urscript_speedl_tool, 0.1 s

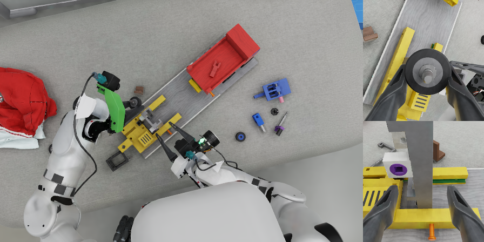R -29 941 60, -65 27 71, 74 3 67, 40. L -99 863 115, 59 73 35, 79 -45 -41, 29. Camera 1023, 1 100 9, 100 -1 0

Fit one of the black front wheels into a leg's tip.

speedl(in_tool([0.000, 0.000, 0.000, 0.00, 0.00, 0.00]), a=5) # right
rq_move(0) # right
speedl(in_tool([0.091, 0.216, -0.008, -0.65, -0.37, -0.09]), a=5) # left
rq_move(255) # left
